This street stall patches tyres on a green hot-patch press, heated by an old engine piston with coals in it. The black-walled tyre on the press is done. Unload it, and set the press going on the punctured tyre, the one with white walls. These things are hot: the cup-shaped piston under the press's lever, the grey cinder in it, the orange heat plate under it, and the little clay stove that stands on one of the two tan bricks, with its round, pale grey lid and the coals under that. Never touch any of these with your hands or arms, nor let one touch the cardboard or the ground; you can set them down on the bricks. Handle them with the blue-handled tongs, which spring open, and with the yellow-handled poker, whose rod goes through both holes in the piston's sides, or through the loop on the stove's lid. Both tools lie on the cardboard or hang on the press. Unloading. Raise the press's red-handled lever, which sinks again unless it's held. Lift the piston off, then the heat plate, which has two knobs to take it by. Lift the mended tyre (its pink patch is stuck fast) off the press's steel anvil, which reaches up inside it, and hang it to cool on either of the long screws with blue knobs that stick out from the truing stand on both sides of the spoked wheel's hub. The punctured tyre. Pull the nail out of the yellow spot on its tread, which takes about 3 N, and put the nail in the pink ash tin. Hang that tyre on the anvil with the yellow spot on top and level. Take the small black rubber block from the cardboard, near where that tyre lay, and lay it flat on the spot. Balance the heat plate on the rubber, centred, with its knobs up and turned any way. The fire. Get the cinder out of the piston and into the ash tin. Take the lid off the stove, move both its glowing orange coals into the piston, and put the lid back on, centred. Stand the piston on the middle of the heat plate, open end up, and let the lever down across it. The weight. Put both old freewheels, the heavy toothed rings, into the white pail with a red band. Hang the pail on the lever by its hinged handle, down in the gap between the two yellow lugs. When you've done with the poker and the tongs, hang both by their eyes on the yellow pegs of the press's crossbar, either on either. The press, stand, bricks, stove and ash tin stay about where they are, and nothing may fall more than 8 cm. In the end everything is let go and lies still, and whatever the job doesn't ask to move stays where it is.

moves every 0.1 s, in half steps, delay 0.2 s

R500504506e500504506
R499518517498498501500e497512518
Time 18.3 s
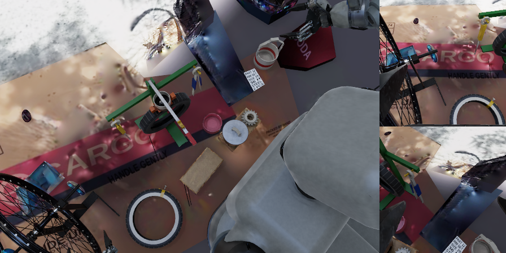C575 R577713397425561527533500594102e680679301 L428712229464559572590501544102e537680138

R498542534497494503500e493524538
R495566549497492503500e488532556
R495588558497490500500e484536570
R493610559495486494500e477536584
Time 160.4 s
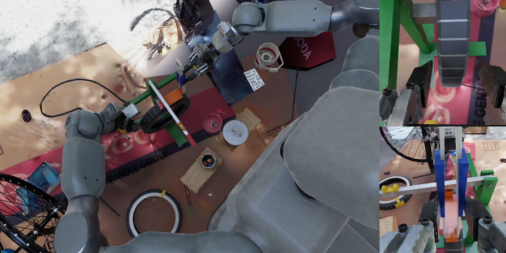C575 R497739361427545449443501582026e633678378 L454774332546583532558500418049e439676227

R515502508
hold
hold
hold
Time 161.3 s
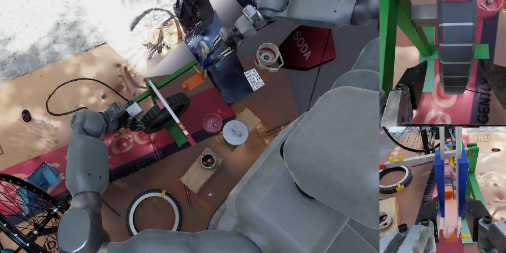C575 R512740373426547451445500584026e643670374 L458779335546583533558500418063e440678229

L504512502500500500460
L499504498500500500460
L499502498500500500468
L499502498500500500478
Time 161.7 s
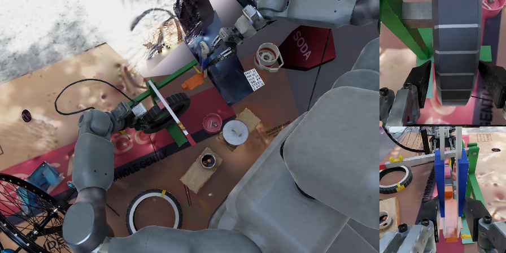C575 R512740372426547451445501584026e643670374 L460784336546583532557500418048e441681232

L499502498500500500477
L499502498500500500477
L499490498
L499476498
L499456498
L501442504
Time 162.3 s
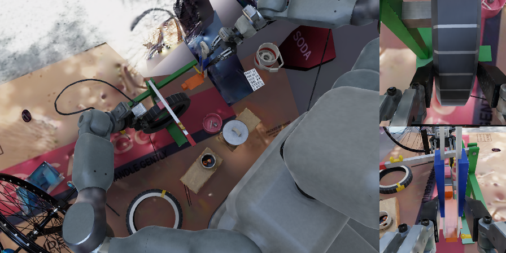C575 R512740372426547451445501584026e643670374 L460783336546583532558500418044e440681232

L502458506
L504482505
L503494500
L503496500
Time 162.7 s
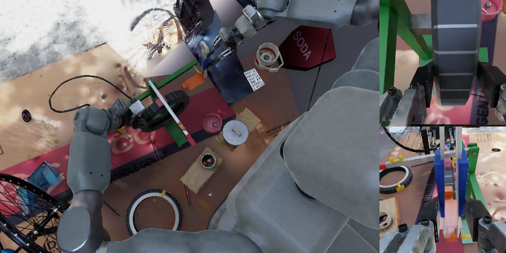C575 R512740372426547451445501584026e643670374 L459776336545583532558500418044e439677230

L501496502
L503496500
L503496500
L501496502
L501496502
L501496502
L501496502
L501496502
hold
L510500484e498498483
L526504445e497494444
L545508415e497492418
L548508424e500492431
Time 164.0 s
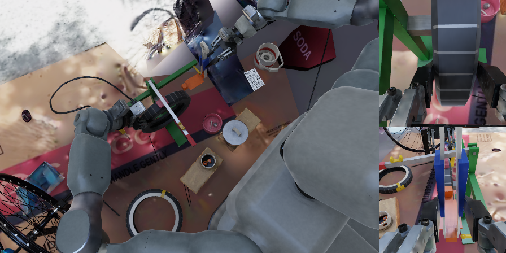C575 R512740372426547451445501584026e643670374 L461775333545583533558501418044e439677227

L534502463e502498469
L515498492
hold
hold
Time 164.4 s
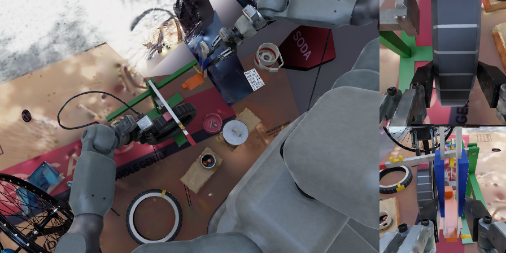C575 R512740372426547451445501584026e643670374 L467776322546583532558500418044e439676216

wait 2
L500504494502496499490e502506490
L503512479505488493490e508518458
L502522453508476488490e520530419
L499528426508466485490e533532383
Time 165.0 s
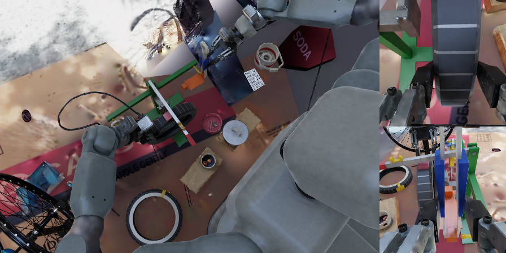C575 R512740372426547451445501584026e643670374 L467776321546582534559501420044e440677212

L488528401508460488490e549522359
L475520384506456492490e562500350
L466512367503456497490e569472354
L462502363500460506490e571444371
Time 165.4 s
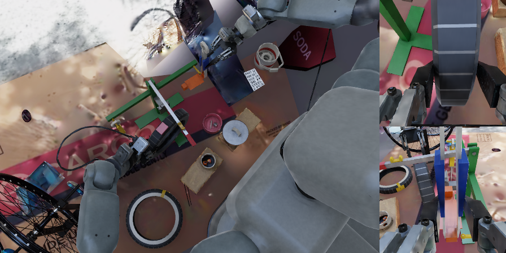C575 R512740372426547451445501584026e643670374 L463782305540576551579500438044e447680189

L462492369495466510490e565426395
L469482386494474511490e553422424
L480480416494484511490e537432451
L493486453495492507490e521458476
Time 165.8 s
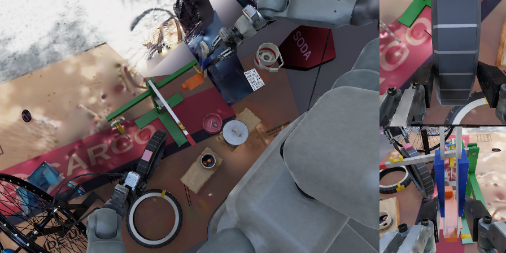C575 R512740372426547451445501584026e643670374 L452782277520579558593504463044e460670165

L502494485e508486491
L507500496
hold
hold
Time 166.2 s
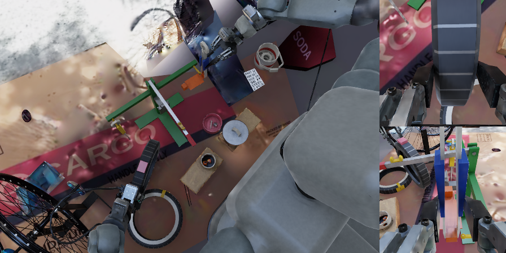C575 R512740372426547451445501584026e643670374 L450780268513581557595508468044e465661159

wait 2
L496498501502498499490e500500500
L487494501503490497490e503494497
L472488498505480496490e506488495
L458484492506472495490e509480492
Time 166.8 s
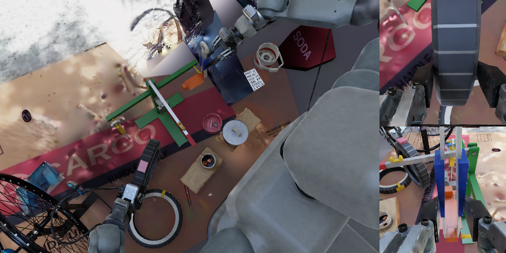C575 R512740372426547451445501584026e643670374 L450779269512580558595507470044e465661159

L447480488506466495490e509472492
L432478480505458496490e508466493
L419474475505454496490e506458498
L417474469503452497490e501454504
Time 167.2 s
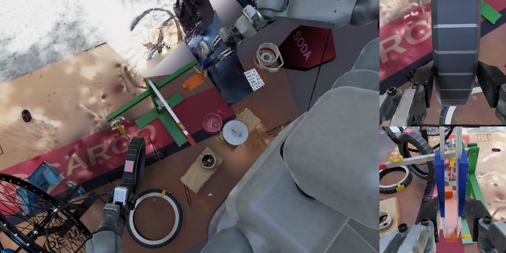C575 R512740372426547451445501584026e643670374 L440775268501577563600504493044e467657157

L415478463500450497490e497452508
L418480461499452496490e492452515
L420484461497454497490e487454522
L428488460496456498490e484458527
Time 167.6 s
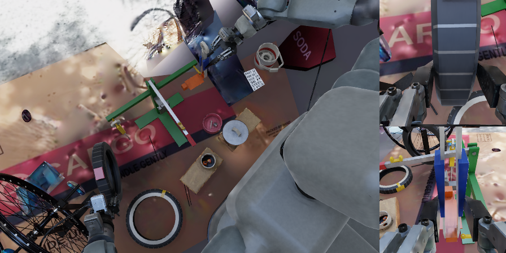C575 R512740372426547451445501584026e643670374 L422769261479576561595501531044e467647158

L440496462495460497490e481462530
L454502469493464495490e477468534
L465506475492468494490e477474534
L477508480493472495490e478480533
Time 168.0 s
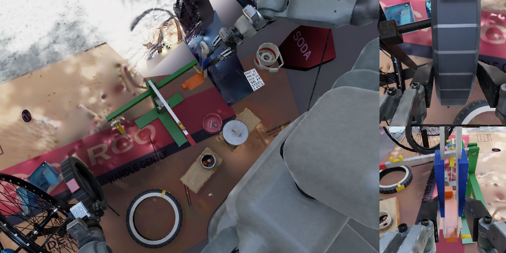C575 R512740372426547451445501584026e643670374 L407767252463579549579500561044e464639163

L487510485493478495490e481486527
L495510491496486495490e486492520
L496506495497494497490e492494512
L497502497e497498505
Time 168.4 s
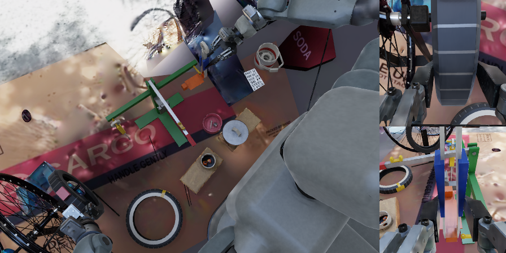C575 R512740372426547451445501584026e643670374 L402769248458582537566500575044e460635169

L496500498
L496498498
L496498498
L496500498
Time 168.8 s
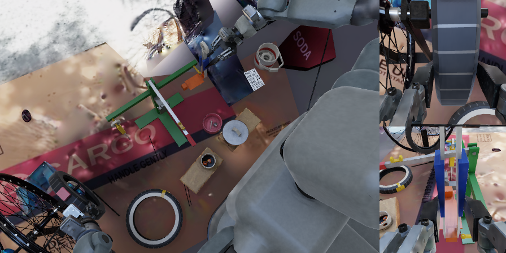C575 R512740372426547451445501584026e643670374 L402769248458583536565500576044e459635171

L497500497
L496500498
L497500497
L497500497
L496500498
L496500498
L496500498
L496500498
L496500498
L496500498
L496500498
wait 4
L500504500
L500506500
L502514499
L499520498
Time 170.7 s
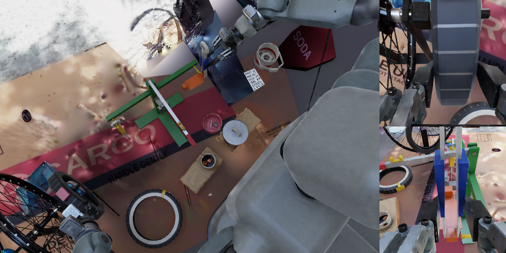C575 R512740372426547451445501584026e643670374 L402770248458583536565500576044e459636170

L500526497
L499524498
L500514500500498500523
L503508497500498500523
